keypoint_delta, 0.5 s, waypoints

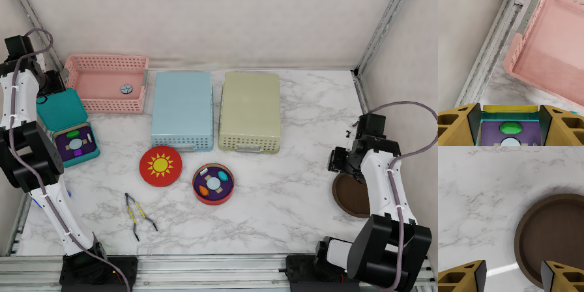R 370 842 430, 9 94 32, 97 0 -26, 46. L -510 790 668, -21 84 50, 92 0 39, 47. Camera 969, 1 86 51, 100 -1 0

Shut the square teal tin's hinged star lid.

R500500500505500499496500501 L499502500492500497510500504
